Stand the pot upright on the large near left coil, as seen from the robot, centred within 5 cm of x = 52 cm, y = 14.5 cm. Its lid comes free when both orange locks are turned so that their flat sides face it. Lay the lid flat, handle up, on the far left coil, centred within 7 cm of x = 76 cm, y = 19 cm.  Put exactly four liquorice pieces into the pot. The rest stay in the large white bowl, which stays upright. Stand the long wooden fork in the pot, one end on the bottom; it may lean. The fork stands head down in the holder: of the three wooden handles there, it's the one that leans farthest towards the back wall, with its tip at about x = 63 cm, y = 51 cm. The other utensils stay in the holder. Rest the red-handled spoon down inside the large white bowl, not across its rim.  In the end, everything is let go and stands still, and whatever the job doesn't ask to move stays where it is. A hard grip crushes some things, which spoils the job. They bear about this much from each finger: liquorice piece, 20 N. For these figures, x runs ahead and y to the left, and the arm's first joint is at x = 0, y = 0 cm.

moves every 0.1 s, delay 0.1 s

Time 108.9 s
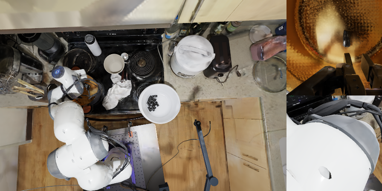C582 R396781309500600500410500544021e442656217

R530450490499512501500
R542470489499516502500
R546488488499517501500
R548499486499519501500
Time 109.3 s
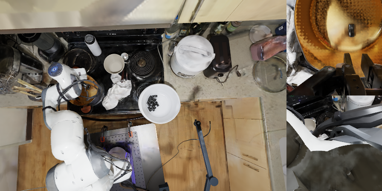C582 R405767306498600500416498554021e445651206

R547502485499520501500
R543502487500520501500
R543502488501520501500
R544501489502521502500
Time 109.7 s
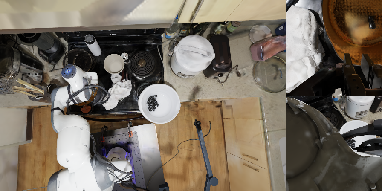C582 R418767301497600498427499568021e449649199

R541501491502520502500
R543501491502521501500
R544501492502521501500
R541502493502520501500
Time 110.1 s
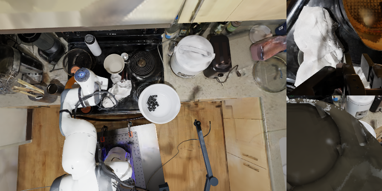C582 R431768297494600498441498581021e451648194

R543502493502520501500
R544502492502521501500
R542501493503520501500
R543501493503521501500
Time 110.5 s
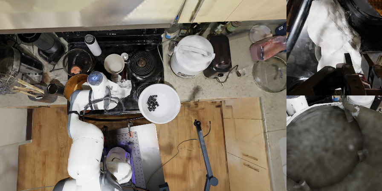C582 R444768294492600499457498590021e453647190

R545501492502521501500
R543501493502520500500
R544501493502521500500
R545501493502521500500
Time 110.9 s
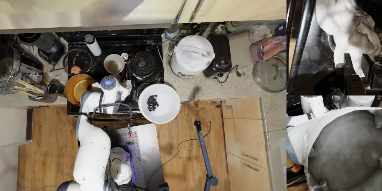C582 R457769290490600500474497597021e455646186

R543501494502520500500
R544501494502521500500
R546501494502521500500
R544501494501520500500
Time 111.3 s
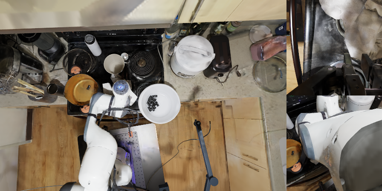C582 R469769287489599502493497600021e456646183

R545501494501521500500
R547501493501522500500
R544501494501520500500
R546501494501521500500
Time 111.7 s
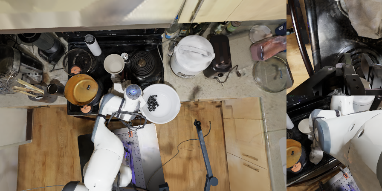C582 R482769283488599504512497599021e457646182

R548501494501521500500
R546501494501520500500
R548501494501521500500
R549501495501522500500
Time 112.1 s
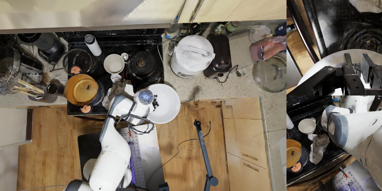C582 R494769279486599507530498596021e458646181

R548501497500520499500
R550504497500521500500
R552507499500521500500
R551509500500520500500
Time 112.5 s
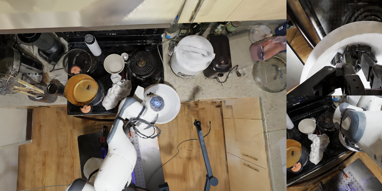C582 R506769275486598510547498588021e460647182

R544523503500517501500
R537535507501515503500
R532545509501513503500
R525551510502508503500
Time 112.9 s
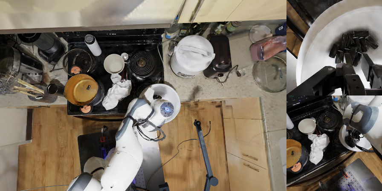C582 R514776274483597515561498580021e463647187

R519552511502505502500
R515549512502502502500
R513543511502501501500
R513530511
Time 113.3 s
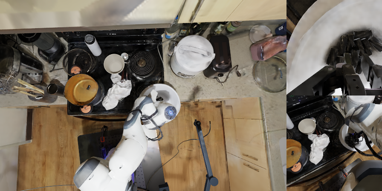C582 R515789275478596520564499577021e467649197

R512525511
R511521512501500499500
R510521512
R510520510501501499500
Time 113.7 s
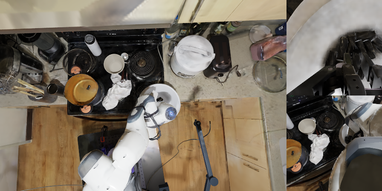C582 R515794276477595521563498577021e469651203

R511520509
R511519509500500499500
R511518509
R511518509500500499500
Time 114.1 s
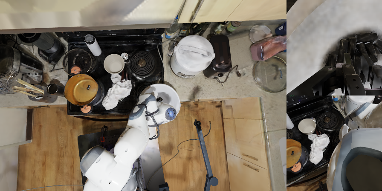C582 R514797276476594522563498577021e470652206

R511516508
R511514507
R512511507
R512509507
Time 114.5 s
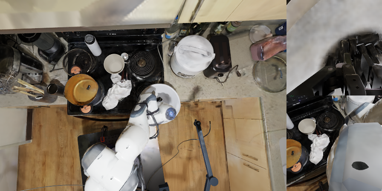C582 R514800277475594522563498578021e471653208

R512508507
R511508506
R509507505
R506506504
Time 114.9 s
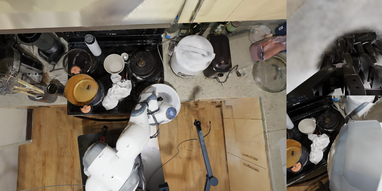C582 R516801278476595522563498577021e472654209

R503504502
R501501501
hold
R499498500
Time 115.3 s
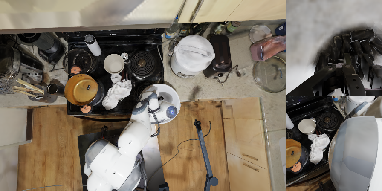C582 R517802278477595522563498577021e473655211

R499497499
R499498499
R499498499
R499498499
R499498499
R499498499
R499498499
R499498499
R499498499
R499498499
R499499499
R499499498
R498500498
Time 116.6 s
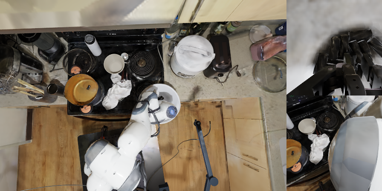C582 R517802279477595522564497577021e473655211

R499500498
R499500498
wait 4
R499507501500501500500
R499514503
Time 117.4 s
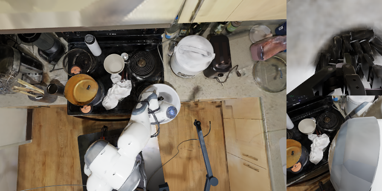C582 R517802278477595522564498577021e473655211

R498517504
R499520505500500499500
R499520506
R499520506
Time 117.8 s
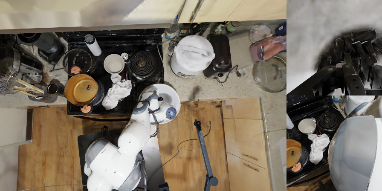C582 R516804278476594523565498576021e473656212

R500519507
R500518508
R501515508
R503512508
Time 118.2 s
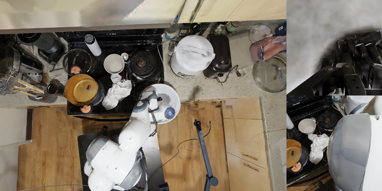C582 R515807278477594523565498576021e474657214

R503511507
R503510507
R503510507
R503510507
R503510506499499500495
